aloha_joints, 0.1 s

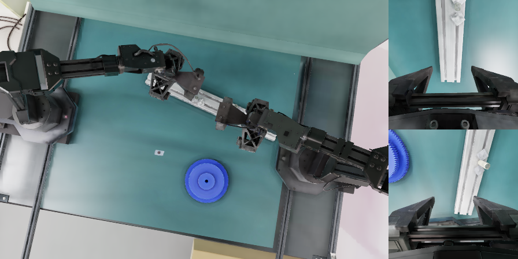R joints -16 -18 41 1 63 -12, 68 -226 134, 1 6 -100, 100 -10 1, 73. L joints 23 21 -1 0 67 36, 177 46 115, 3 -6 -100, -98 22 -4, 73. Camera -68 -87 1115, 10 2 -99, 18 -98 0
[0.394, 0.359, -0.020, 0.003, 1.161, 0.624, 0.99, -0.284, -0.308, 0.724, 0.021, 1.099, -0.204, 0.98]

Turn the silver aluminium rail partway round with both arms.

[0.405, 0.430, -0.111, 0.001, 1.249, 0.668, 0.99, -0.431, -0.278, 0.747, 0.019, 1.100, -0.232, 1.00]
